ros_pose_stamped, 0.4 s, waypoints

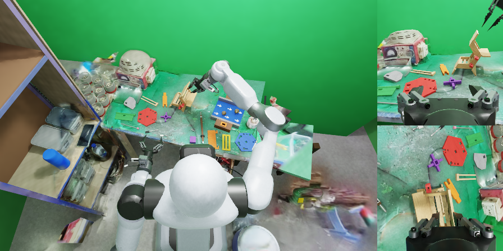R 684 -6 208, 24 52 -82, 46 68 57, 27. L 413 214 128, 95 -13 -27, -14 -99 -3, 90. Camera -128 30 1247, 48 -2 -88, -2 -100 1
right_pose: {position: {x: 0.6836, y: -0.0059, z: 0.2082}, orientation: {x: 0.269, y: 0.916, z: 0.296, w: 0.046}}
right_gripper: {position: 0.0273}
left_pose: {position: {x: 0.4132, y: 0.2138, z: 0.1276}, orientation: {x: 0.795, y: -0.068, z: 0.602, w: 0.030}}
left_gripper: {position: 0.0898}

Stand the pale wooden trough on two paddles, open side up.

right_pose: {position: {x: 0.7078, y: 0.0085, z: 0.2048}, orientation: {x: 0.189, y: 0.947, z: 0.255, w: 0.051}}
right_gripper: {position: 0.0257}
